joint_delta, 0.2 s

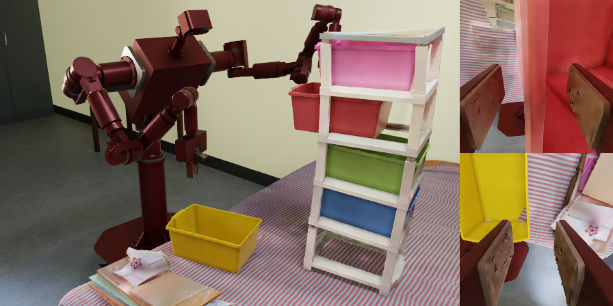R joints -13 95 66 -101 15 136 11, 374 -164 412, 0 0 -100, 38 -93 0, 26. L joints -49 70 -44 -56 -80 117 -53, 536 377 670, 12 -29 -95, 26 -91 32, 41. Camera 1510 -999 1000, -70 63 -34, 67 75 0

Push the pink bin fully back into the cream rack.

R499501497504498499501499 L448496485489471550463529
